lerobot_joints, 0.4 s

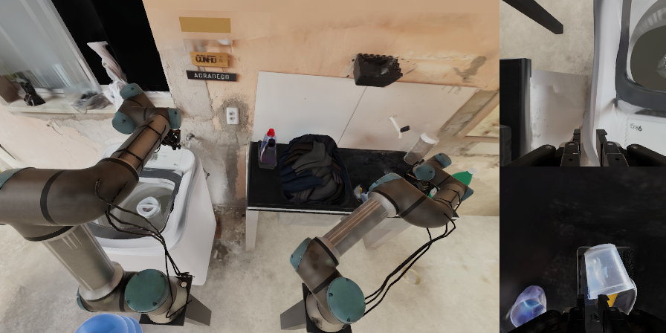R joints 36 -15 33 -97 -77 -69, 652 -862 -10, 8 28 -96, -26 93 25, 18. L joints 91 -75 89 -105 -108 -1, 592 363 333, 2 -31 -95, -2 95 -31, 20. Camera -104 -2 1078, 62 1 -78, 4 -100 2
{"right_j1.pos": 36.3, "right_j2.pos": -15.3, "right_j3.pos": 33.0, "right_j4.pos": -97.4, "right_j5.pos": -76.7, "right_j6.pos": -69.3, "right_grip.pos": 21, "left_j1.pos": 90.8, "left_j2.pos": -75.0, "left_j3.pos": 89.3, "left_j4.pos": -105.1, "left_j5.pos": -108.1, "left_j6.pos": -0.6, "left_grip.pos": 23}

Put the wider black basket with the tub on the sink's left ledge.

{"right_j1.pos": 36.1, "right_j2.pos": -9.9, "right_j3.pos": 30.0, "right_j4.pos": -99.7, "right_j5.pos": -76.8, "right_j6.pos": -69.6, "right_grip.pos": 20, "left_j1.pos": 90.8, "left_j2.pos": -75.0, "left_j3.pos": 89.3, "left_j4.pos": -105.1, "left_j5.pos": -108.1, "left_j6.pos": -0.6, "left_grip.pos": 23}
